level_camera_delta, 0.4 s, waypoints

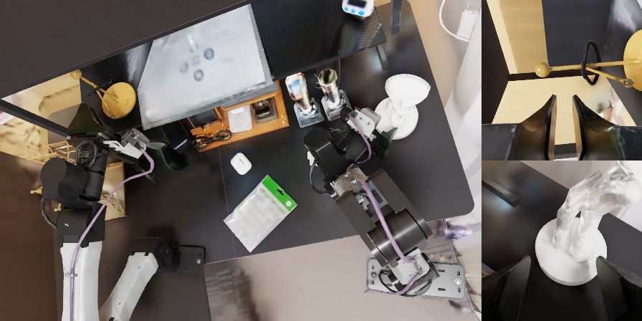R 23 1019 341, 65 20 73, 75 -4 -66, 76. L -575 706 326, 4 9 99, 0 100 -9, 18. Camera 1083, -30 92 25, 95 31 0

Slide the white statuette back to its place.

R529500520506528496501 L500500500500500500501
